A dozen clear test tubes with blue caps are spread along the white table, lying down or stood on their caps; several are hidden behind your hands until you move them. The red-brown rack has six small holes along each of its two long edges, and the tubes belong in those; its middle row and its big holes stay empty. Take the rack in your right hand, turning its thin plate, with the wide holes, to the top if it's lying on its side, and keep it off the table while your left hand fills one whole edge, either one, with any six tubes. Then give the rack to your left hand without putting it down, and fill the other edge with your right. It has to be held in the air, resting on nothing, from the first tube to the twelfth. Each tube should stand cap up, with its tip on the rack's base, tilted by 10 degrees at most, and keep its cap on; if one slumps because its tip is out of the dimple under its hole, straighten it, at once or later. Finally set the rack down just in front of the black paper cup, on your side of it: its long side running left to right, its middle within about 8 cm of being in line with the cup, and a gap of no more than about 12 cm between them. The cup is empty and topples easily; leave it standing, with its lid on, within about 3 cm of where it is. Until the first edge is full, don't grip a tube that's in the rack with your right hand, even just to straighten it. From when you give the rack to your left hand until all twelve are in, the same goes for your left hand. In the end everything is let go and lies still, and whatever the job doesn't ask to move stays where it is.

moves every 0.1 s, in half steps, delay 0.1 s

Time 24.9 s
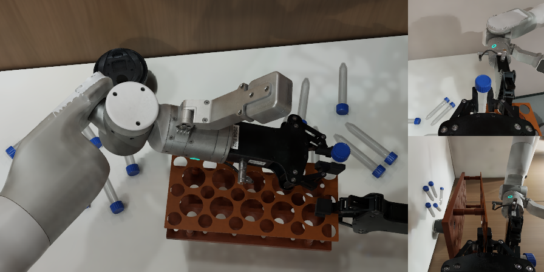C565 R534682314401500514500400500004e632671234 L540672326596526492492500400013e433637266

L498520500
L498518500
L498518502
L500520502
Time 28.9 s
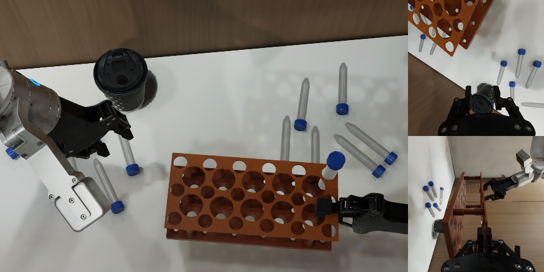C565 R534682314401500514500400500004e632671234 L468680336541589518419545462032e415615250

L459512511511510513500
L441520518517516519500
L455518513513510515500
L459522511511510513500
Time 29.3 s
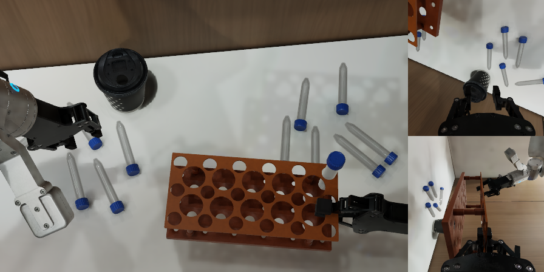C565 R534682314401500514500400500004e632671234 L456684339531592524411537475032e412616248

L451526517515518517500
L455526513511514513500
L457528515509512511500
L449534521511516515500
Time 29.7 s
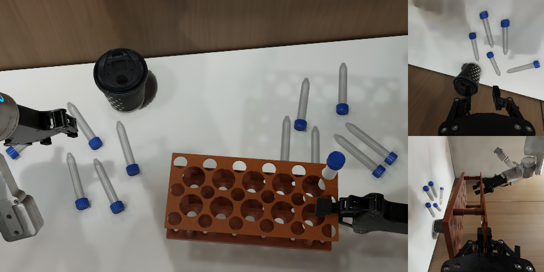C565 R534682314401500514500400500004e632671234 L448688342525592529405530487032e409619248

L453532517509514515500
L457534517509514513500
L453540521511518513500
L453544519509516513500
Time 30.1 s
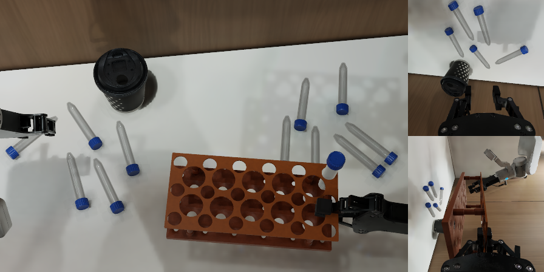C565 R534682314401500514500400500004e632671234 L438695347519592534402519502032e407624248

L457546519507516510500
L459548521507518510500e505512510
L457554521507518510500e509508511
L459558521507520512500
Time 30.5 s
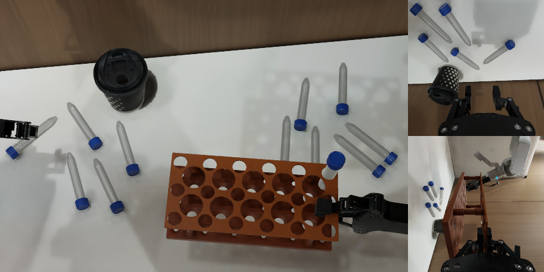C565 R534682314401500514500400500004e632671234 L428706352516591539402509518032e407630250

L463564522505518510500
L469564518503518508500
L479542511504512506500
L487536509502508504500
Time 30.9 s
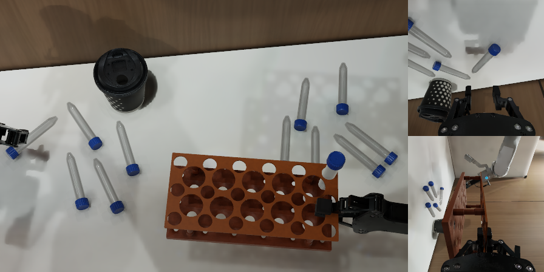C565 R534682314401500514500400500004e632671234 L423716356516590540405504530032e410634253

L493536510502510502500
L492538507502510504500
L494530506502508504500
L496522506500506502500
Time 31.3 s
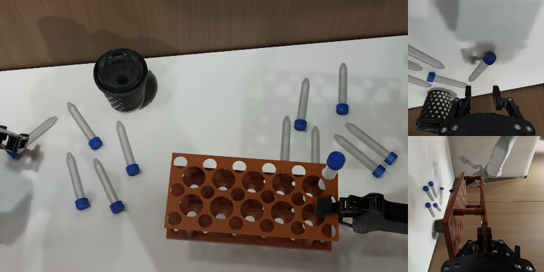C565 R534682314401500514500400500004e632671234 L421722357517590541407501537032e412637255

L496518504500504502500
L496516506502504502500
L496516504
L496516504500504502500
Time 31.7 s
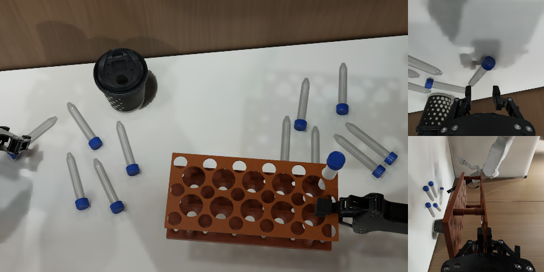C565 R534682314401500514500400500004e632671234 L421726358518589541408501540032e413640256

L496516504500506502500
L498510504
L496506500
hold
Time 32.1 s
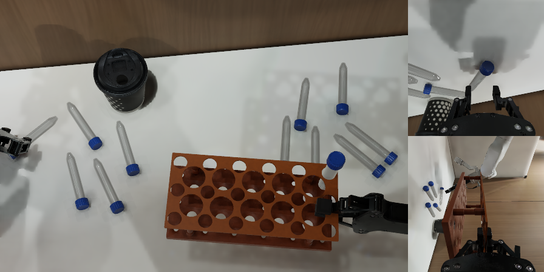C565 R534682314401500514500400500004e632671234 L421728359519590540409500542032e415642257

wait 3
L502514504
L505526508
L507534508
L507534508
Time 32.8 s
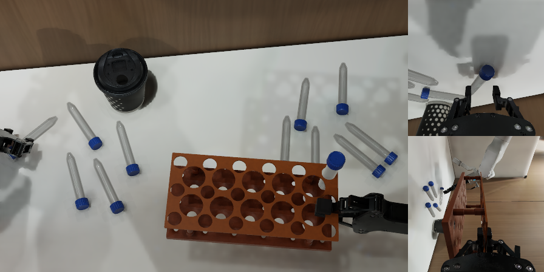C565 R534682314401500514500400500004e632671234 L421732360518590540409499542032e417644259

L506528506
L506524504
L502512504500500500467
L502504502500500500467
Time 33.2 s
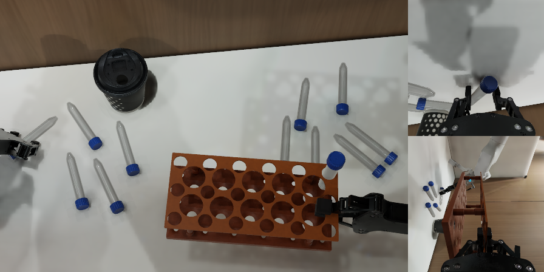C565 R534682314401500514500400500004e632671234 L422737361518590540409499542027e420648260

L502498502502500500479
L502500500500500500487
L502498500500500498487
L502498500500500498487
